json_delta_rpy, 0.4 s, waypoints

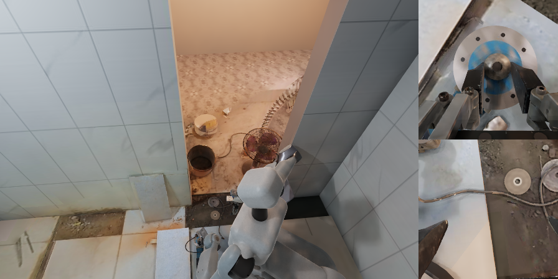R 220 -219 241, 31 18 -93, 50 -87 0, 101. L 327 34 91, 43 -16 -89, -35 -94 0, 27. Camera -31 517 1768, 35 -60 -72, -87 -50 0

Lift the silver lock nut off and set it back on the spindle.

{"right": {"position": {"x": -0.1, "y": 0.3, "z": 0.0}}, "left": {"position": {"x": -0.7, "y": 1.0, "z": 6.1}, "rotation": {"roll": 0.2, "pitch": 0.1, "yaw": -0.1}, "grip": 0.12}}
